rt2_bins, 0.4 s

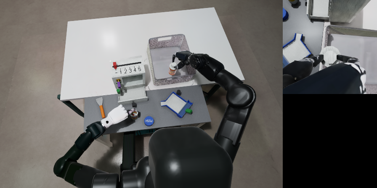R 586 -159 244, 0 43 -90, 99 14 6, 25, tips -15 82 173, -17 132 182, -23 96 122, -42 99 120, -60 102 115. L 349 123 136, 38 -49 -78, 31 -73 61, 66, tips -4 83 171, -7 163 180, 4 105 117, 24 109 118, 42 111 116. Camera 63 58 1043, 40 -1 -91, -8 -100 -2

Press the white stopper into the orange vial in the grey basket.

0 156 125 104 133 132 106 255 128 128 128 128 128 128 128 128 128 128 128 128 128 128 128 126 126 122 148 103 127 61 128 128 128 128 128 128 128 128 128 128 128 128 128 128 128
